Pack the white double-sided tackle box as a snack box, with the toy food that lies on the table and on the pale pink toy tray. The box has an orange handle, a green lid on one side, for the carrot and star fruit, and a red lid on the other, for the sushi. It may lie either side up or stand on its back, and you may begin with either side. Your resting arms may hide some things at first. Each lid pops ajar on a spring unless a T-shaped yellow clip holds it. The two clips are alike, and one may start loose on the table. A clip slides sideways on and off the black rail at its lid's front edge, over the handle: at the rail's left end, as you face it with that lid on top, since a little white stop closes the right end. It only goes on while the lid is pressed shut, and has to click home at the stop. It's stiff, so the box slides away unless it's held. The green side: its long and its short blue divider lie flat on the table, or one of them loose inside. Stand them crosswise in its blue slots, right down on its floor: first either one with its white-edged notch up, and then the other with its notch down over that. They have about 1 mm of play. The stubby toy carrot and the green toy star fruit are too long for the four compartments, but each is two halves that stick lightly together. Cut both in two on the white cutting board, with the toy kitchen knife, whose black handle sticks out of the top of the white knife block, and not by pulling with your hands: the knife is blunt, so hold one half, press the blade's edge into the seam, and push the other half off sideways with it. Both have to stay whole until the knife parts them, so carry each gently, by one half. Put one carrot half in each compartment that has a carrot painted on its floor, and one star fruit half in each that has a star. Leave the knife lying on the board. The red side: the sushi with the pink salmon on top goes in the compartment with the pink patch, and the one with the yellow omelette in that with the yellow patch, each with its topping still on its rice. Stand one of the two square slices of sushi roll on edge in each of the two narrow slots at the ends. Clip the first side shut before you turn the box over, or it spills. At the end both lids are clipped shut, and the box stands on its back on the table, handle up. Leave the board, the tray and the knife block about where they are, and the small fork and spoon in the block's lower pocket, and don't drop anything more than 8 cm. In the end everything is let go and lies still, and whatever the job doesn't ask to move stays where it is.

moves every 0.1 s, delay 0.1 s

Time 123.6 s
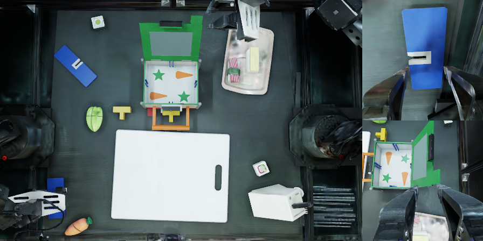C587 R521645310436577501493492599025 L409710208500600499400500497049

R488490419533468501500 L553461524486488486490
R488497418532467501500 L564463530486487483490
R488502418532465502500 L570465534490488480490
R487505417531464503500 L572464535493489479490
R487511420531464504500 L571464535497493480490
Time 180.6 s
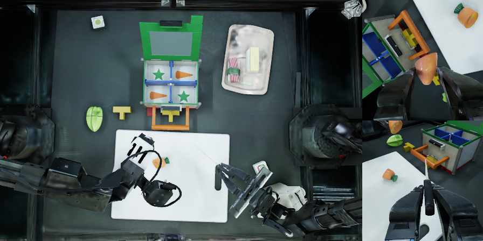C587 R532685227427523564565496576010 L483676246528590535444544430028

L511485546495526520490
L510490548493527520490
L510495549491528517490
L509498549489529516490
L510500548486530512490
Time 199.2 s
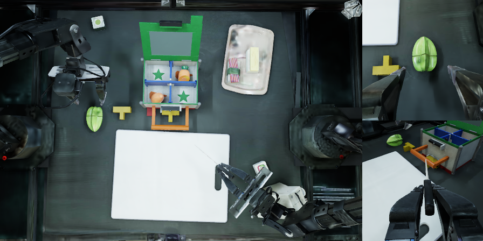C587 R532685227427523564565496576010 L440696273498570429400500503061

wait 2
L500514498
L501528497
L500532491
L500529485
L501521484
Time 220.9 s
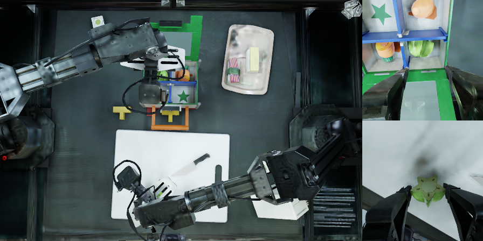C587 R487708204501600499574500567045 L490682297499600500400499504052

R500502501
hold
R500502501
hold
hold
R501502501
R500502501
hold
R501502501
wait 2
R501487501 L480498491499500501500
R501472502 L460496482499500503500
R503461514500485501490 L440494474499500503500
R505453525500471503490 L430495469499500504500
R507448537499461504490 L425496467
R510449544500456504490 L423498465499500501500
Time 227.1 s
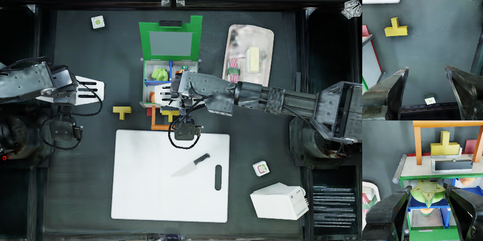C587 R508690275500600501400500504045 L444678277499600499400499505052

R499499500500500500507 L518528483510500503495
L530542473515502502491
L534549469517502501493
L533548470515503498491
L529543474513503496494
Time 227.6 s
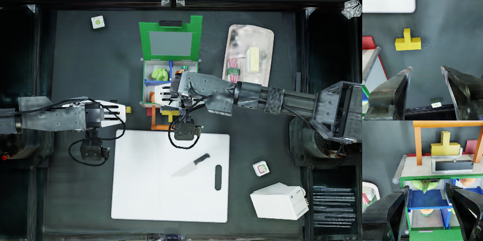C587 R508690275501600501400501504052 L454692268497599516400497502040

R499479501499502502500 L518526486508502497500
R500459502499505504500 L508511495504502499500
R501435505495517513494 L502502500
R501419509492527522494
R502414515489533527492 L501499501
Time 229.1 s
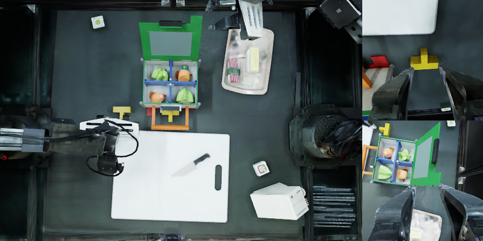C587 R522643313438579498492496600031 L459701262500597525400499504036

R501514509490509502500
R498504499497502501500
R497503497
R498503498
R498504498
R498501498
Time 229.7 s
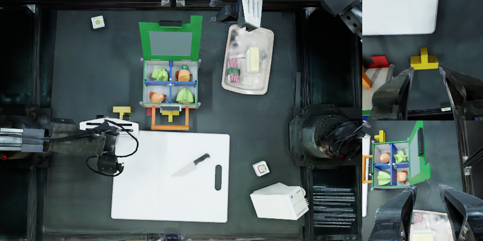C587 R524648318436577496504508600031 L459701262500597525400499504036

R498501499
R499501499
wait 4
R491510499 L500512505
R484519498 L501524509
R480523497 L501529510
R480522498 L500528511
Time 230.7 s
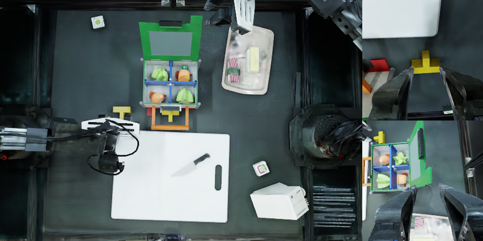C587 R520652317436577496504509600031 L460705263501597525400500505036

R488513500 L498523509
R495505500 L498518507
R499496486502500500489 L498511505
R500492471503500500489 L498507503
R499488459509499501493 L498504503
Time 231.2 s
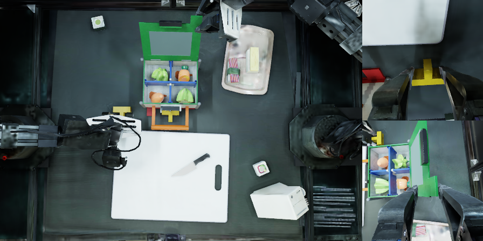C587 R516658314437578496505509599024 L460712265501597525400500505036

R499490454515499500500 L498504503
R499495457523499500500 L498504503
R500499460529499499500 L498503503
R500501465530498500500 L499502502500499501464
R499503469530498501500 L499501501500499500464
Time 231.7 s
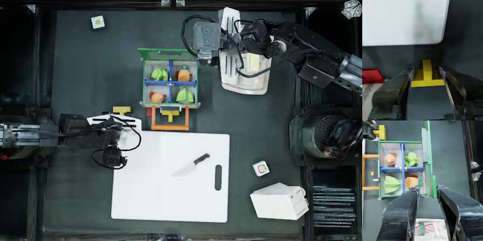C587 R515657295439577517505482598020 L460713266501597525400500504029

R499507473528497500500 L499501501500499500478
R500509475527495498500 L500500500500500500489
R500514474526493496500 L499501500500500500489
R499518472526491495500 L499500500500500500489
R498523473526489493500
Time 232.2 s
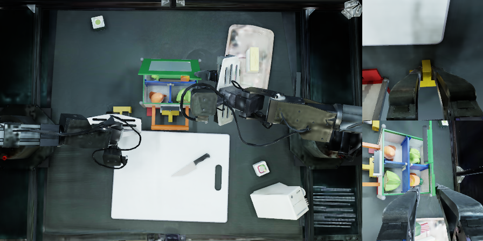C587 R515663282440568542501448585020 L460713266500597525400500503011

R498529474525489491500
R499533479525492489500
R499536482525493489500
R499535487523494490500
R499532492521495491500
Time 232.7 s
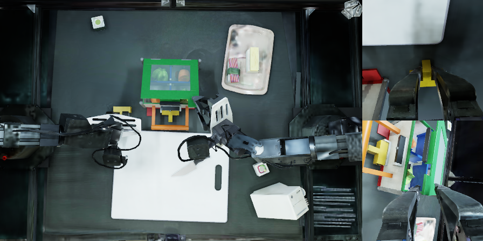C587 R515679270444559558480423560020 L460713266501597525400500504011

R499527496518497492500
R499524498517498492500
R499515500511498495500
R499504501506499499500
R499499502503499500500
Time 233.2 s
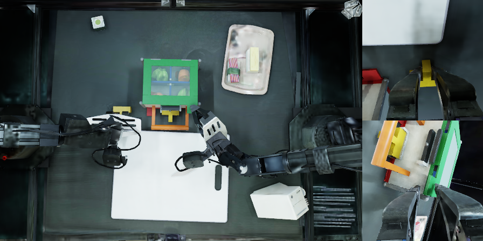C587 R515688268448554566470416545020 L460713266501597525400500504011

R499498502
R499498502
R499498502
hold
R500499501
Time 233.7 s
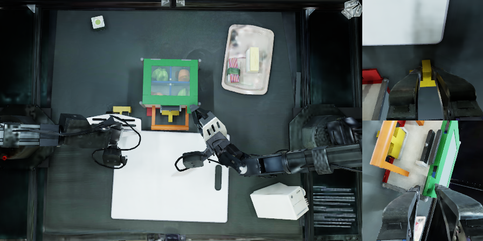C587 R514688268447553567470415543020 L460713266501597525400500504011

hold
hold
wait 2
R508491491500501501504 L500486501
R516484482 L499472501
R515471481491503499500 L485458497500501497490
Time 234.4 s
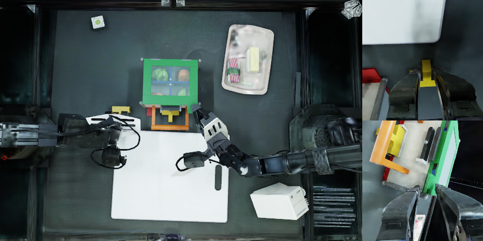C587 R516687267448552568471415543022 L459711266499597525400498503011

R511463486483507497500 L474449492500502494490
R502454497471508499492 L472455486500505494490
R496449503463508500492 L477463482500506495490
R488452512461505503489 L511478484500504499490
R482458516461502506493 L541489487500502504490
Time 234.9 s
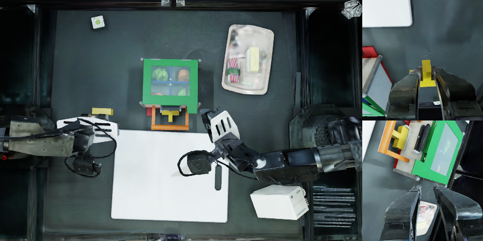C587 R520672263457575549468436570015 L449693262506597525400505507011

R476475521463500509494 L563495495500499504490
R472487525465499510500 L571497500500496503490
R474506522467497511500 L561499504500496501490
R477517518468497512500 L550500506
R481528513471499514494 L536500506
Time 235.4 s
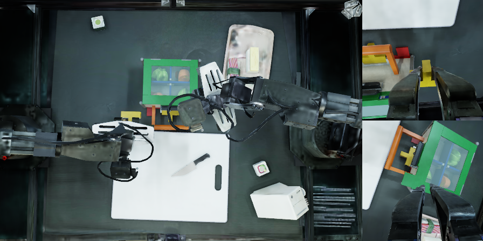C587 R513670273450587504467477592006 L472693260500597526400498505011

R485535508473501514494 L529499506
R490535505481503510500 L523497506
R494530505488504507500 L519496506
R495521503495503505500 L514495504
R497516503498503503500 L509495503
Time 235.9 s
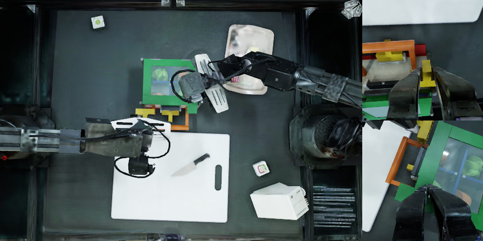C587 R509685275439577479467500594000 L480694262499597526400498504011

R497511504499503502500 L507495502
R498510504 L507495502
R500510503 L507495502
R501509503 L506496501
R501508503 L505497502
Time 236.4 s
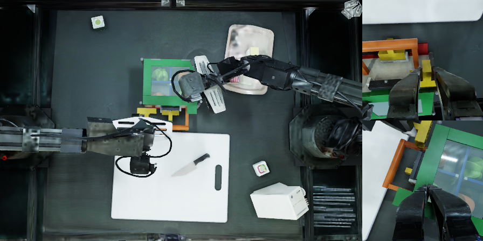C587 R507687275436574479469500595000 L481694262500597525400498504011

R502508503 L504497501
R502508503 L502499501
R501508503
R502508503
R502508503
R502508503
R502508503
R502508503 L501500500
R502508503 L502500501
R502508503 L502501502
R502508503 L502501503
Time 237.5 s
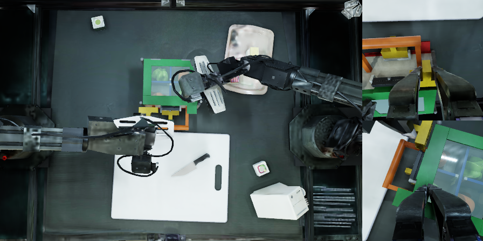C587 R507687275436574479469500595000 L483693263500597525400499504011

R502508503 L503500502499500499490
R502508503 L503501502
R502509502 L503500502
R502508503
R502508503
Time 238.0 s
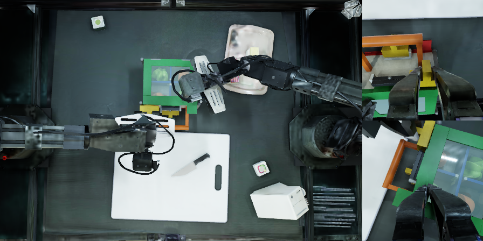C587 R507687275436574479469500595000 L483694264501597525400500504011

R502508503
R502508503
R502508503 L502500500
R502508503 L503499501
R502508503
R502509502 L501500500
R502508502 L501500500
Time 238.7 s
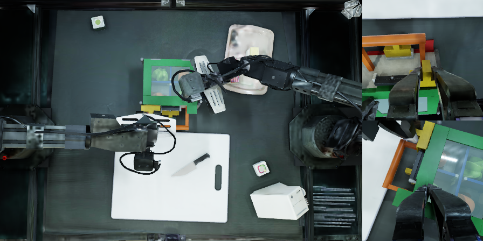C587 R507687275436574479469500595000 L484693264501597525400500504011

R502508503 L502500501
R502508503 L502500500
R502508503 L503499501
R502508503 L503500500
R502508503 L505499500
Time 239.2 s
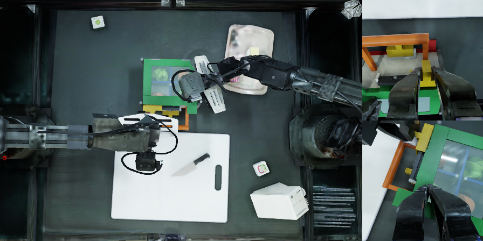C587 R507687275436574479469500595000 L486694264501597525400500504011

R502508503 L506500500
R502508503 L506500500
R502508502 L507500500
R502508502 L506499500
R502508503 L506500500
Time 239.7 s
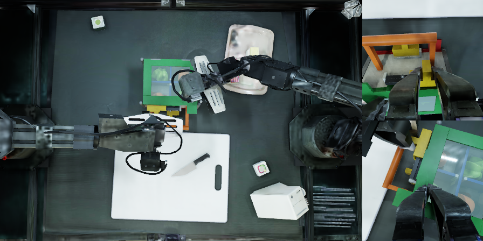C587 R507687275436574479469500595000 L489693264502597525400500504011

R502508503 L506500500
R502508503 L506500500
R502508502 L506500500
R502508502 L507500500
R502508503 L507500500
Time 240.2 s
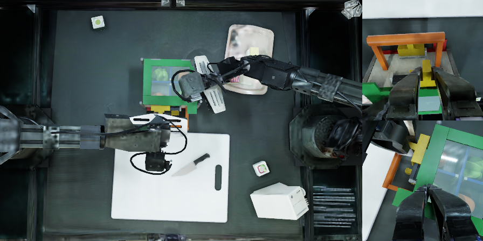C587 R507687275436574479469500595000 L492693264501597524400500504011

R502508503 L507500500
R502508503 L508500500
R502508503 L507500500
R502508503 L506500501
R502508503 L507500501
